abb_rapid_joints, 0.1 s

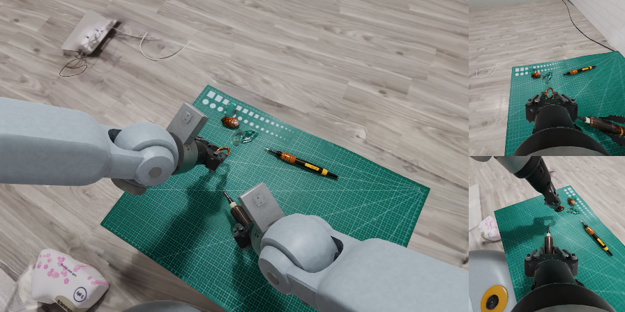R joints -145 -72 77 100 111 -24 16, 459 44 61, 22 34 -91, 85 -53 0, 29. L joints 146 51 -76 -96 -125 11 -29, 588 161 61, 51 -15 -85, -28 -96 0, 25. Camera 306 -11 762, 37 18 -91, 41 -91 -1
T_ROB_R: MoveAbsJ [-145.3,-71.6,77.3,99.9,111.2,-23.7,15.7], vmax, fine, tool0;
T_ROB_R: g_MoveTo 29.0;
T_ROB_L: MoveAbsJ [146.2,51.5,-76.2,-95.7,-124.8,11.0,-28.6], vmax, fine, tool0;
T_ROB_L: g_MoveTo 24.7;

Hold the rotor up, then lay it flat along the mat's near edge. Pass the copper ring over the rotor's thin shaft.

T_ROB_R: MoveAbsJ [-145.2,-71.5,77.3,100.0,111.0,-23.6,15.6], vmax, fine, tool0;
T_ROB_R: g_MoveTo 0.0;
T_ROB_L: MoveAbsJ [146.0,51.2,-76.2,-95.8,-124.8,11.0,-28.5], vmax, fine, tool0;
T_ROB_L: g_MoveTo 0.0;
